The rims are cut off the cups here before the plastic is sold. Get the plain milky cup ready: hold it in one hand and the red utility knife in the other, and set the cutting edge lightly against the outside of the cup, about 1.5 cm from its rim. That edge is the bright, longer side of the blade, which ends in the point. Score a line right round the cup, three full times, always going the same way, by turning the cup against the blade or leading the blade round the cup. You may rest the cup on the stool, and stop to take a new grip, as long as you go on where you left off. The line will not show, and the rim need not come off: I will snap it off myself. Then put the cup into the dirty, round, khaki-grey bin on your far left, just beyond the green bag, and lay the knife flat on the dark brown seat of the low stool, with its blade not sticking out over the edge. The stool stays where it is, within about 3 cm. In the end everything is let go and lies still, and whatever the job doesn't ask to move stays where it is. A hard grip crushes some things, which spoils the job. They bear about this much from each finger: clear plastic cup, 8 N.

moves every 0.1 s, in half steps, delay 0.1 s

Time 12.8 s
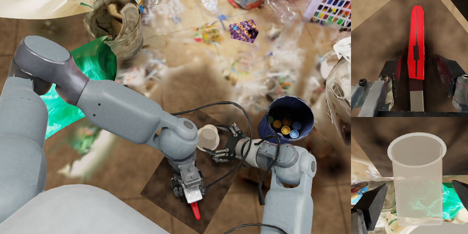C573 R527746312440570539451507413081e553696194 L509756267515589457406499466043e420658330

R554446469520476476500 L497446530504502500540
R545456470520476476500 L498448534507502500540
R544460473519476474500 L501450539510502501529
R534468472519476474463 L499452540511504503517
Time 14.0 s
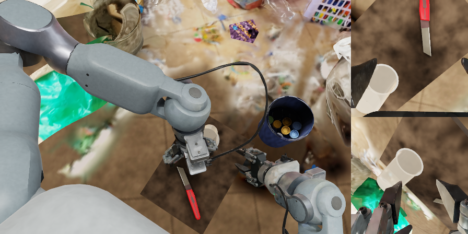C573 R540733295459579545513554417045e571682171 L509730290507597476404500472100e422640338

R477504467518474477500 L528488556514504503500
R478502469518474477500 L529496558514504503500
R477502470518476477500e520458457 L530500556515504505500e549462514
R478502469518476477500e527450457 L531502554515504505500e553458514
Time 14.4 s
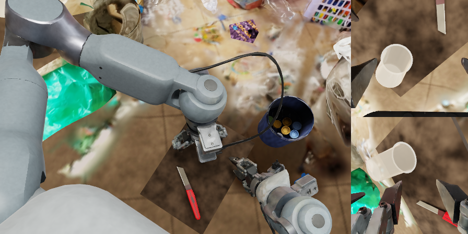C573 R537734289465579550537560430045e572677161 L514728300504599486403501475100e429636341

R477504467518474477500 L531504558517504504500
R474504466518474477500 L531504558514504503500
R474504466518474479500 L529504555512502504500
R473504468518474479500e532444475 L518502536509500504500e533470503
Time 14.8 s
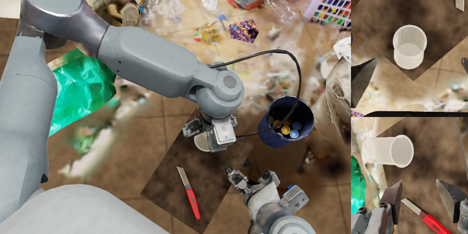C573 R535735283471578556560560447045e576668154 L521728311501600495402500478100e438630342

R475508468517476478500e535444481 L506502513e519468504
R471508469518476477500 L500502507
R469510470520476478500 L499502506
R467514469517476478500
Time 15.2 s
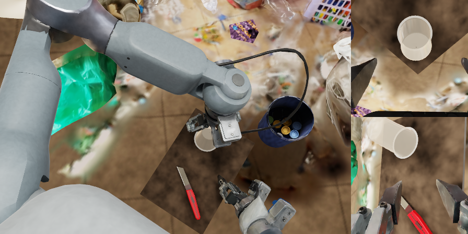C573 R531736278474574562578554468045e581659149 L522728314500600498402500478100e442626343

R468516471517476478500 Le506480501
R464514473518476479500 Le507476503
R465520470517476478500 L500500504
R465522470517476478500
